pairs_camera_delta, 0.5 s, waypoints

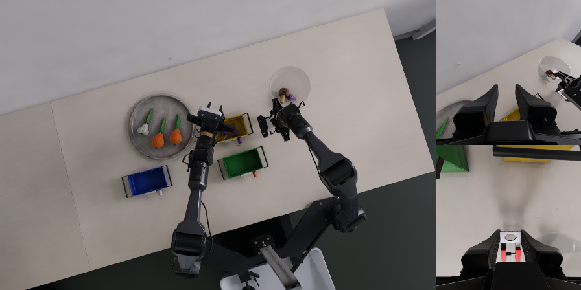R 235 -92 1444, 0 5 100, -28 -96 5, 40. L -10 -130 1276, 19 -76 62, 97 25 2, 33. Camera 1481, 0 -4 -100

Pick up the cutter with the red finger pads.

R: position x=+3 y=+50 z=+22 rotation rx=+1.1 ry=+2.3 rz=+8.1 grip=-6 | L: position x=-66 y=+32 z=+68 rotation rx=-19.2 ry=-3.0 rz=-2.4 grip=+27
